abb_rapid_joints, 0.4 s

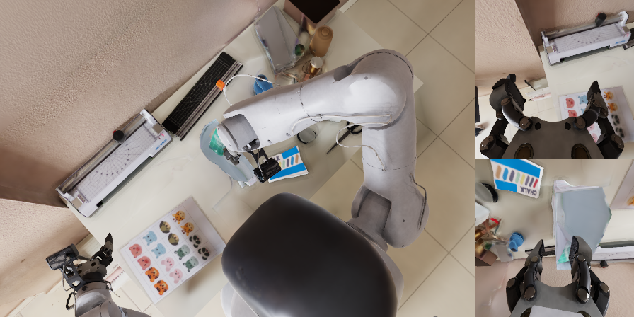R joints 58 -74 -63 -113 -87 -37 -25, 354 -156 195, 0 0 -100, 14 99 0, 49. L joints 83 -85 -116 -117 62 -33 -69, 460 338 186, 79 -22 -58, -27 -96 1, 121. Camera 187 18 1236, 15 -14 -98, -70 -72 0
T_ROB_R: MoveAbsJ [57.7,-73.8,-63.2,-112.9,-87.3,-36.6,-25.4], vmax, fine, tool0;
T_ROB_R: g_MoveTo 49.4;
T_ROB_L: MoveAbsJ [83.0,-85.1,-115.9,-117.1,61.6,-33.2,-69.2], vmax, fine, tool0;
T_ROB_L: g_MoveTo 120.6;

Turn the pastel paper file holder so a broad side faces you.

T_ROB_R: MoveAbsJ [55.8,-74.1,-63.4,-112.5,-86.9,-36.1,-23.6], vmax, fine, tool0;
T_ROB_R: g_MoveTo 49.3;
